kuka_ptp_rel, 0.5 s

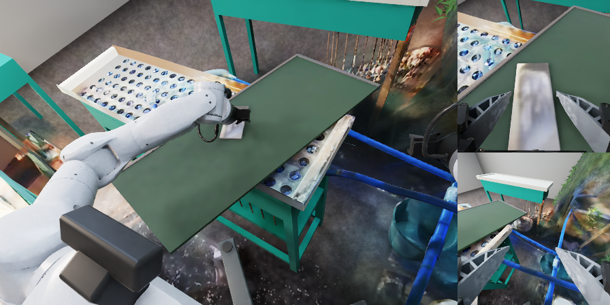R joints -62 -27 71 -104 73 53 -8, 553 -299 220, 78 21 -60, 27 -96 2, 82. L joints 31 -47 -25 -85 -118 30 70, 578 242 73, 53 19 -83, 29 -96 -3, 82. Camera 66 -187 744, 45 44 -78, 47 -85 -21

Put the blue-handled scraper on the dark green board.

L: PTP_REL {A1 -1.22, A2 1.05, A3 -0.84, A4 -1.24, A5 -2.06, A6 0.53, A7 2.21}
L: GRIP(82.6)
